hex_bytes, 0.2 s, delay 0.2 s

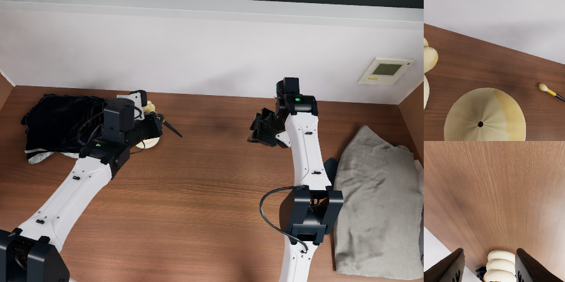R 146 743 424, -40 89 21, -22 13 -97, 39. L -140 669 434, 38 55 75, 87 -48 -9, 13. Camera 903, 2 88 47, 100 -2 0

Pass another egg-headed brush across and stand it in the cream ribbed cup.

92074681887C85E89191C8D06EB80A8CA751902E62
